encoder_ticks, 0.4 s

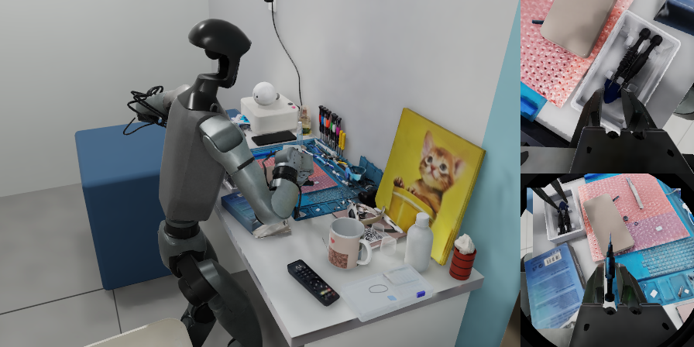R joints -39 -33 28 -33 12 69 53, 219 -7 64, 8 69 -72, 97 -23 -11, 14. L joints 37 56 22 -39 -14 30 -50, 126 210 17, 29 -43 -85, -83 -55 0, 26. Camera -248 -1051 739, 30 82 -49, 94 -35 0
1599,1676,2370,1669,2181,2830,2653,14,2473,2691,2296,1608,1892,2387,1483,26

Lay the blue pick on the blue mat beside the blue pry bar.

1599,1676,2370,1669,2181,2830,2653,0,2454,2774,2275,1580,1914,2426,1462,48
